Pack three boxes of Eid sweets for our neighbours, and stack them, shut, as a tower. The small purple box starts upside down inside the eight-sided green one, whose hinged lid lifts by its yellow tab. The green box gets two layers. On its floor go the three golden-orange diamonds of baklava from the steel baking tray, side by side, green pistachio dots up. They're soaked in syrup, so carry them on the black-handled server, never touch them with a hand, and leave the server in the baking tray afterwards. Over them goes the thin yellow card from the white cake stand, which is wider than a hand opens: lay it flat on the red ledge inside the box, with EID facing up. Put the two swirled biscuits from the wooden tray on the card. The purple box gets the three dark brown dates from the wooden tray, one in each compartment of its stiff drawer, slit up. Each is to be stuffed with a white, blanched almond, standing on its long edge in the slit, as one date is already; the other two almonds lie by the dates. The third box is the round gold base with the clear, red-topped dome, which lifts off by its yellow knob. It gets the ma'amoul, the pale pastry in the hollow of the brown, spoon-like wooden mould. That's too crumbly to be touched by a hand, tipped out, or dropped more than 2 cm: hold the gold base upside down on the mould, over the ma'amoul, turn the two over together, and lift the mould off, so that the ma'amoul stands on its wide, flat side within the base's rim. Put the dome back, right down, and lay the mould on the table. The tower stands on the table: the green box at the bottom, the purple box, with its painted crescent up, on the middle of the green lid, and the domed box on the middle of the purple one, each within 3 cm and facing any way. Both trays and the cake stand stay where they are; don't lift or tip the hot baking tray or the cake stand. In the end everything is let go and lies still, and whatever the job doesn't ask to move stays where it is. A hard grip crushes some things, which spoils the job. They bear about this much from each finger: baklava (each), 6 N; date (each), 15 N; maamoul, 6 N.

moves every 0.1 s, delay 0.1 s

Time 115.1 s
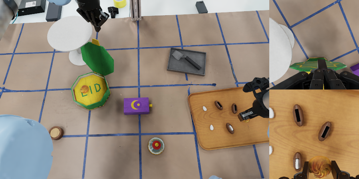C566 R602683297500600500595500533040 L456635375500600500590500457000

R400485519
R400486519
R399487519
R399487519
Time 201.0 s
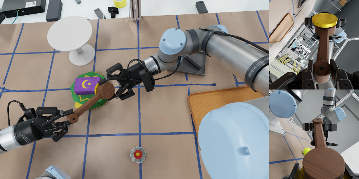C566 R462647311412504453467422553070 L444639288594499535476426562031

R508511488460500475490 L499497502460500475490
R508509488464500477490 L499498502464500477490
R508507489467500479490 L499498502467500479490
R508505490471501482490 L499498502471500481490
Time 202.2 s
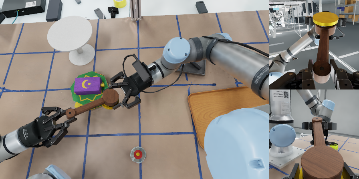C566 R466652304415507448448495585070 L443638289590485540459499591031

R502499498494500496490 L500500500494500496490
R501499499497500498490 L500500500497499498490
hold
L501495501
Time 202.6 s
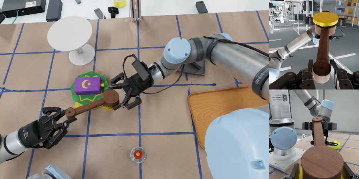C566 R466652304415507448448500585070 L443638289590484541459504591031

L503491502
L505483503
L508477505
L510471506
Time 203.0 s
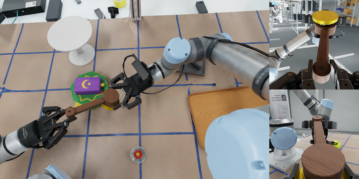C566 R467651304415508448448500585070 L443636290589484542459505591031

L512467507
L510474506
L507481504
L504489502
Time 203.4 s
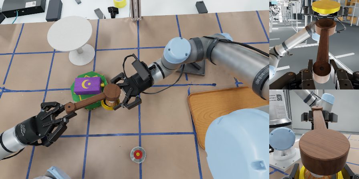C566 R467651304415508448448500585070 L446629291589484542459505591031

L502494501
L501497500
hold
hold
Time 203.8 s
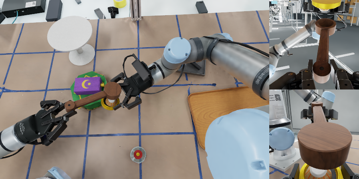C566 R467651304415507448448500585070 L447627292589484542459505591031

hold
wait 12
R503504502503500494490
R507507504507500488490
R510510506511500483490
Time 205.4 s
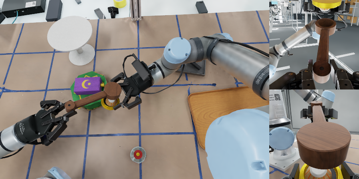C566 R467652304415509448448500585070 L447627292590484542459505591031

R512512507513500479490
R510514511515500476490 L491495495
R508515514516501474490 L482490489
R490511523513501480490 L473491484509502507490
